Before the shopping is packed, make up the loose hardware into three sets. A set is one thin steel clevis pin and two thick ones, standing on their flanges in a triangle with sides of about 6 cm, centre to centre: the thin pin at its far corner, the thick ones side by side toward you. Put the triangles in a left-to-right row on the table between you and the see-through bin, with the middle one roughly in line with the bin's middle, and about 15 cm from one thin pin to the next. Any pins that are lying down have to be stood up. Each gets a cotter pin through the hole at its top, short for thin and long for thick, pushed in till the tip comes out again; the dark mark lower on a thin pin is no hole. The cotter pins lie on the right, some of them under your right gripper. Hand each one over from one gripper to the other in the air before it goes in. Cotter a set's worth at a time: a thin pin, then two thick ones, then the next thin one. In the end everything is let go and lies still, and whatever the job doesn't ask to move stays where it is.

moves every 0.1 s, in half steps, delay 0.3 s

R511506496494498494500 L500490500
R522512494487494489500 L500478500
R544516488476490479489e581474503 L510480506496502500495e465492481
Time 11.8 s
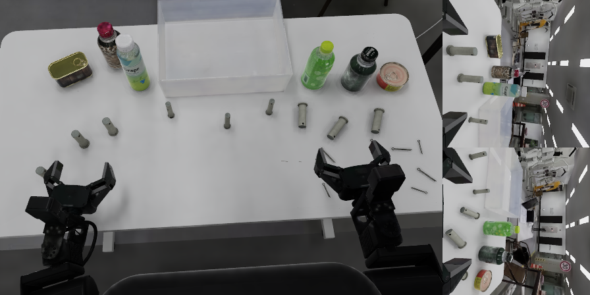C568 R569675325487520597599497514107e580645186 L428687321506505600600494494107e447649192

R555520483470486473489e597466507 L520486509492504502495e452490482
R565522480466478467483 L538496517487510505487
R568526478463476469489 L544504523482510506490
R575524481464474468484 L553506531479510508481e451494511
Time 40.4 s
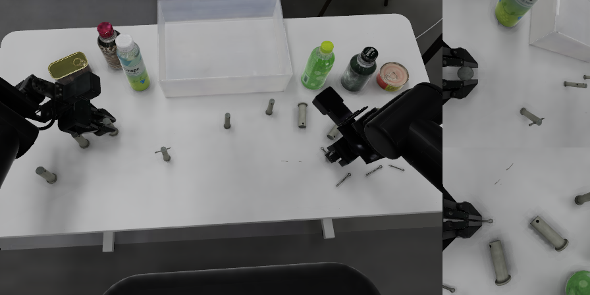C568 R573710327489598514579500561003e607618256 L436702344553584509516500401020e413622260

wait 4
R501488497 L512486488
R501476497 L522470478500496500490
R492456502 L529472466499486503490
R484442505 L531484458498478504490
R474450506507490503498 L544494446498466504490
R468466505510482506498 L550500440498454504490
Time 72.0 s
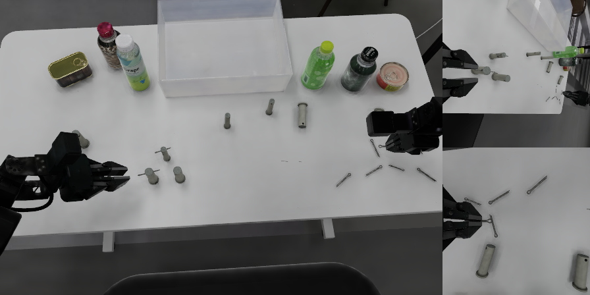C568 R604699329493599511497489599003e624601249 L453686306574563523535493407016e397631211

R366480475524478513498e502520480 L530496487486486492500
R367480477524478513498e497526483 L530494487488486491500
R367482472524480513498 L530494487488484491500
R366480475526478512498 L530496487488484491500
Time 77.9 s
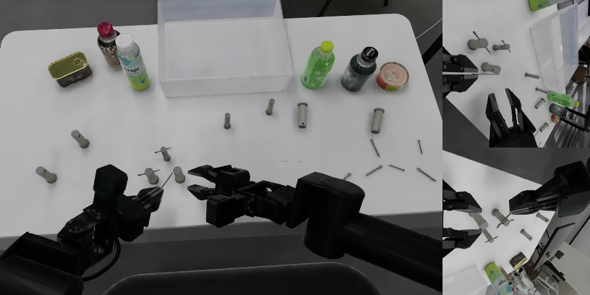C568 R488690306419548534507451587029e602632244 L470688297546564561585488449004e422641185

R498526515450508518500 L506546490
R488530519466504513500 L502546499
R480540521481504507500 L507530508e492508518
R464540517492502502500 L510510517e493510523
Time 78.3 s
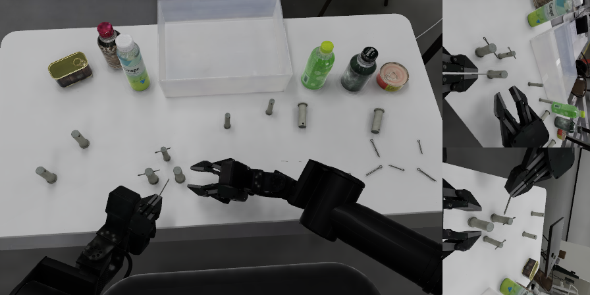C568 R488695309413544520516487598035e595636244 L469693294534563569589501455004e425639178

R455538515 L510502517
R461528509 L511500514
R471520506 L508504509
R487510505500502500465 L508504505
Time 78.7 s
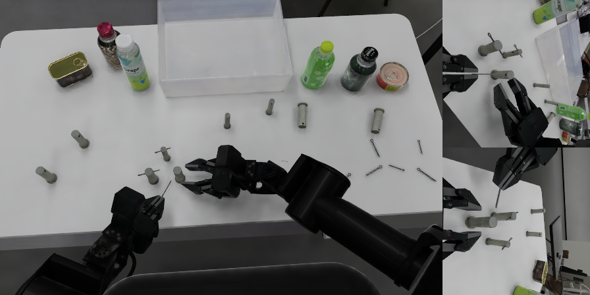C568 R482702312411542516518500598036e585639247 L470697296534564569589501455004e424640180

R494502501500500500465 L504504500
R500502500500500500476 L503504498
R500502500500500500482 L502504496
R500502500500500500482 L502504496
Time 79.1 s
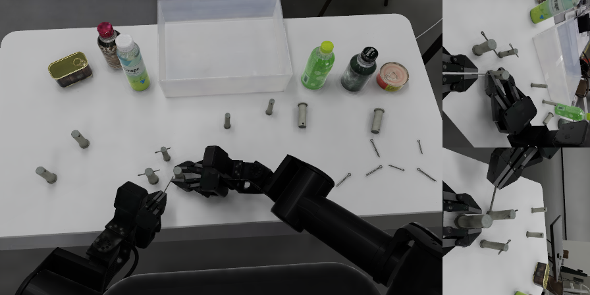C568 R477705313411542516518500598022e578640248 L471697298534563569589501455004e425641182

R500502500500500500481 L502504496
L502504499
hold
hold
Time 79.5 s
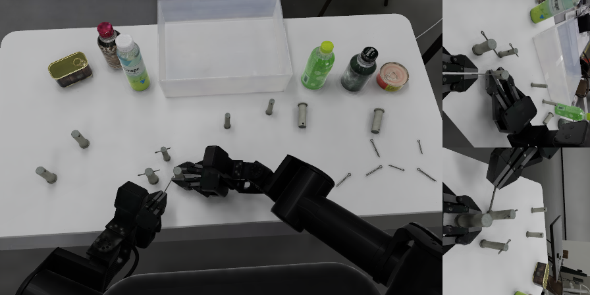C568 R477705313411542516518500598019e578640248 L471697298534564569589501455004e425641182

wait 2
L504500502
L505502504
L504502507
L501500506
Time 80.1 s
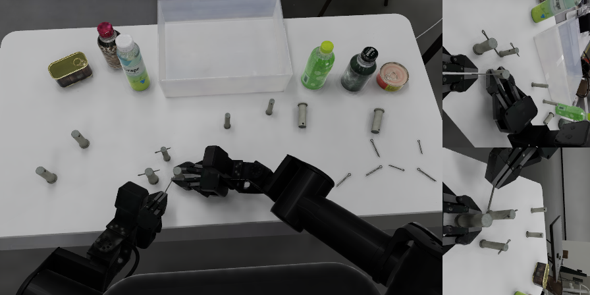C568 R477705313411542516518500598019e577640248 L471698298534564569589500455004e425641182

L500500504
L500500504
L500500504e487500510
L500500504e487498510
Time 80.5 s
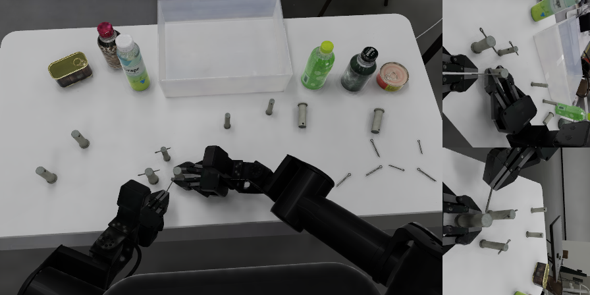C568 R477705313411542516518500598019e577640248 L472698299535564569589500455004e425641183

L499498505
L500498504
L501500506
R500502496 L501500506
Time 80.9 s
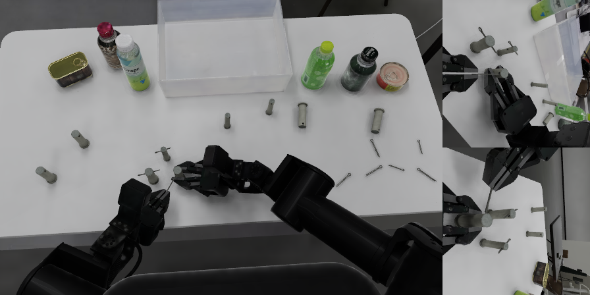C568 R477705313411542516518500598019e577640248 L472698299535564569589500455004e424642184

R500502496 L500498504
R499502494 L499498503
R499502494 L499498503
R499502494 L499498503
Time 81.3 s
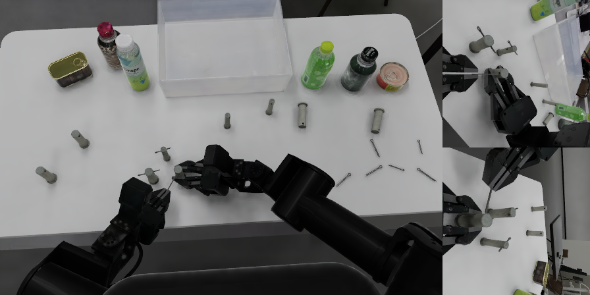C568 R478705314411542517519500598019e577640248 L473698300535564568589500455004e424642185

R499502494 L499498503
R499502494 L499498503
R499502494 L499498503
R499502494 L499498503
R499502494 L497496502
R499502494 L496496500
R499502494 L494496501
R499502494 L495496503
L497498502
L497498502
L498498504
L499498505
